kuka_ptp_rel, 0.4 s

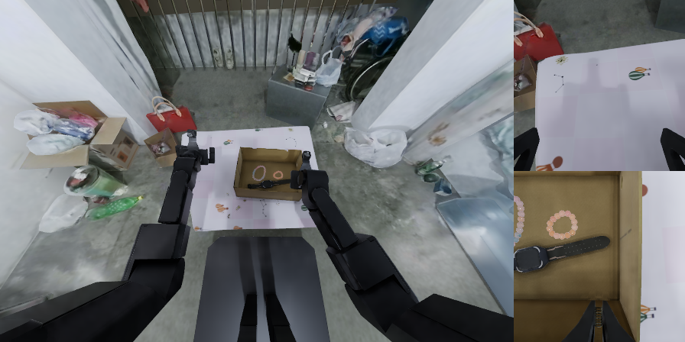R joints -2 9 25 -100 -5 -30 75, 481 -148 144, 40 -1 -91, -8 -100 -2, 6. L joints 7 -9 0 86 1 1 -36, 616 279 183, 84 10 -53, 3 -99 -14, 99. Torso joints 122. Base. Camera 218 25 688, 50 0 -87, 1 -100 0

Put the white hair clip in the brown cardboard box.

R: PTP_REL {A1 -4.50, A2 -4.01, A3 0.64, A4 10.83, A5 -0.49, A6 0.13, A7 -3.99}
R: GRIP(0.0)
L: GRIP(99.0)
